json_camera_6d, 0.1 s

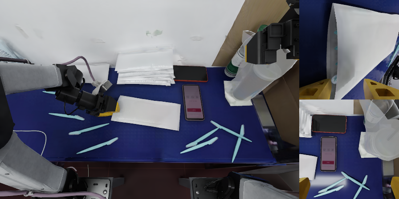R 274 -98 317, 0 -2 100, 100 -1 0, 94. L -135 43 557, 75 36 56, 66 -29 -70, 35. Camera 541, -1 -45 -89
{"right": {"position": [0.274, -0.098, 0.317], "rotation": [-0.014, -1.000, -0.018, 1.000, -0.014, -0.002], "gripper": 0.094}, "left": {"position": [-0.135, 0.043, 0.557], "rotation": [0.091, -0.887, 0.452, 0.656, -0.288, -0.697], "gripper": 0.035}}

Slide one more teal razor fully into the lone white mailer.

{"right": {"position": [0.274, -0.098, 0.317], "rotation": [-0.015, -1.000, -0.019, 1.000, -0.015, -0.002], "gripper": 0.094}, "left": {"position": [-0.129, 0.037, 0.556], "rotation": [0.081, -0.896, 0.436, 0.636, -0.290, -0.715], "gripper": 0.036}}
